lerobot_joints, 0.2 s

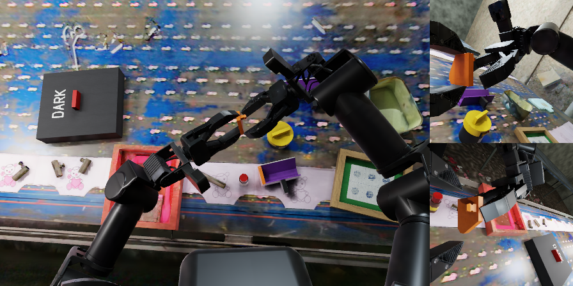R joints -61 -27 56 -73 -27 42 84, 451 -7 190, -38 74 -56, 88 10 -47, 84. L joints 1 30 -18 -109 -32 -21 -22, 454 14 209, 60 -79 -12, -44 -20 -87, 54. Camera 153 -3 1015, 28 9 -95, 4 -100 -8
{"right_j1.pos": -60.8, "right_j2.pos": -26.7, "right_j3.pos": 56.5, "right_j4.pos": -72.8, "right_j5.pos": -27.0, "right_j6.pos": 41.8, "right_j7.pos": 84.1, "right_grip.pos": 81, "left_j1.pos": 0.7, "left_j2.pos": 30.2, "left_j3.pos": -18.1, "left_j4.pos": -109.0, "left_j5.pos": -32.3, "left_j6.pos": -21.0, "left_j7.pos": -21.9, "left_grip.pos": 52}

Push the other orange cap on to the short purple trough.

{"right_j1.pos": -62.1, "right_j2.pos": -27.3, "right_j3.pos": 56.5, "right_j4.pos": -71.4, "right_j5.pos": -26.7, "right_j6.pos": 41.1, "right_j7.pos": 86.0, "right_grip.pos": 82, "left_j1.pos": 2.2, "left_j2.pos": 31.7, "left_j3.pos": -17.1, "left_j4.pos": -107.5, "left_j5.pos": -31.1, "left_j6.pos": -23.8, "left_j7.pos": -20.0, "left_grip.pos": 12}
